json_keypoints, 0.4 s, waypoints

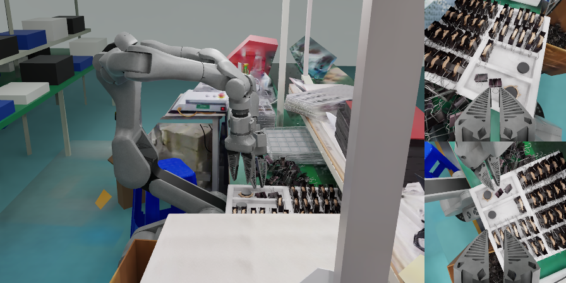R 489 -347 163, 4 8 -100, 93 -37 0, 43. L 550 -180 59, 15 -34 -93, -92 -40 0, 22. Camera 527 -1768 816, -9 93 -34, 99 10 0
{"right": {"points": [484.6, -357.3, 282.8, 459.5, -335.3, 163.2, 518.2, -359.0, 163.3]}, "left": {"points": [532.1, -138.7, 170.4, 530.8, -188.1, 59.0, 569.7, -171.0, 59.1]}}

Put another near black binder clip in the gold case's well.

{"right": {"points": [484.8, -357.6, 282.7, 459.5, -335.7, 163.2, 517.6, -359.2, 163.0]}, "left": {"points": [528.6, -136.2, 176.9, 527.4, -186.0, 65.6, 567.3, -167.9, 65.7]}}
